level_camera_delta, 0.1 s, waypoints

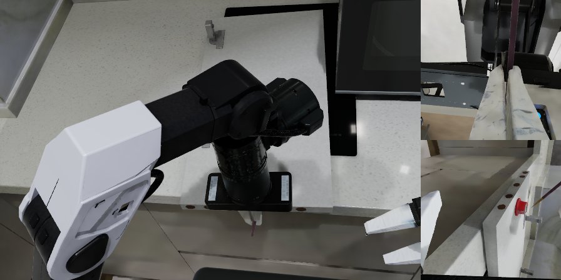R 135 639 228, -94 35 -6, -35 -93 14, 100. L -42 560 249, 0 100 -9, 100 -1 -10, 4. Camera 696, -16 81 56, 98 19 0

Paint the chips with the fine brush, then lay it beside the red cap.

R500500499500500500501 L516512473506503500496
